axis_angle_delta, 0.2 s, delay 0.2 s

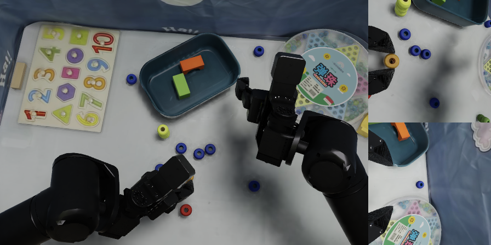R 501 -141 133, 69 -6 -72, -8 -100 0, 73. L 272 23 63, 38 -41 -83, -74 -68 0, 27. Camera 193 16 878, 25 2 -97, 10 -100 0

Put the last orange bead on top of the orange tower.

right gripper: 7.3
left position: 0.1 -0.5 -0.5; rotation: -0.50 0.44 -0.74 0.2; gripper: 1.6
